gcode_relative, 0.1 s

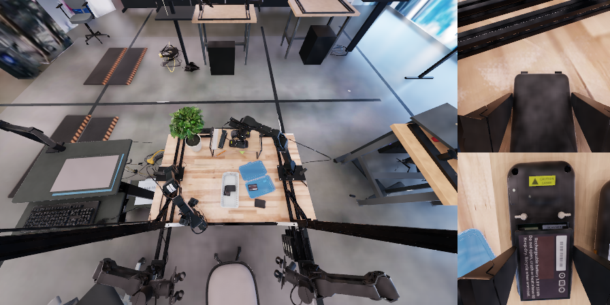R 200 -72 193, 2 11 -99, 99 -11 1, 50. L -269 336 11, 24 60 -76, 93 -38 0, 57. Camera -311 12 1051, 44 0 -90, -1 -100 -1

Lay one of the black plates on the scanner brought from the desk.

T1 G91 G1 X-0.2 Y0.7 Z-4.5 A-0.1 B0.2 C0.0 S39.8
T2 G91 G1 X0.0 Y0.0 Z0.0 A0.0 B0.0 C0.0 S47.2
